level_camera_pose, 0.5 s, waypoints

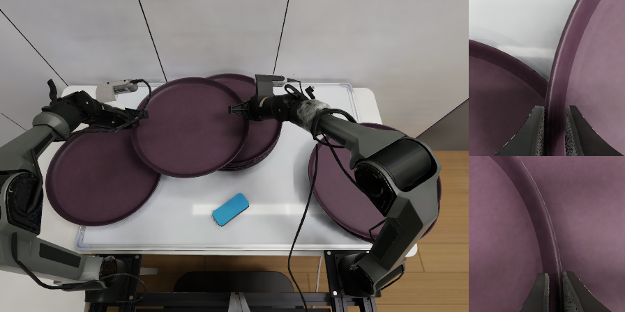R 37 634 447, -38 78 50, 92 31 22, 8. L -301 635 404, 15 90 40, 98 -19 5, 11. Camera 761, 0 91 42, 100 0 0
R509658362462578550592531522008 L425659351515590540598481505011

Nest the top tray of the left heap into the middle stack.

R534659375462577551592531523000 L450659364515589542598480506000
